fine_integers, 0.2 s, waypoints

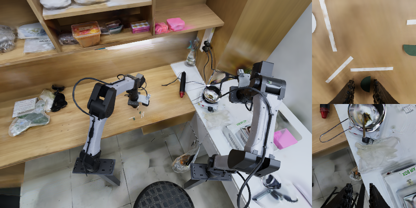R 271 -355 322, 47 1 -89, -2 -100 -3, 20. L 396 139 13, -1 1 -100, -100 6 1, 23. Camera -176 -2 917, 55 0 -84, 4 -100 3
27050,-35466,32165,-30305,405,-7473,1994,39567,13863,1319,-21477,22886,199,2269

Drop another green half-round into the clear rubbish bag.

27042,-35475,32149,-30310,401,-7493,1990,39056,14107,-985,-21593,23010,971,1555
